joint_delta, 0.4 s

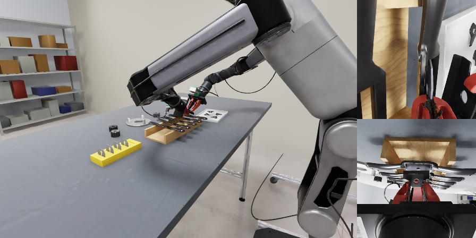R joints 12 121 -61 -1 -26 -38, 379 -166 82, 19 77 -60, -98 17 -9, 22. L joints -12 168 -88 12 34 -67, 380 -130 67, -5 -79 -61, -6 -60 79, 1. Camera -85 760 353, 48 -82 -30, -86 -51 0

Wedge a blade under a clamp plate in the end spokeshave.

R493509497472498522483 L500502498498500505499
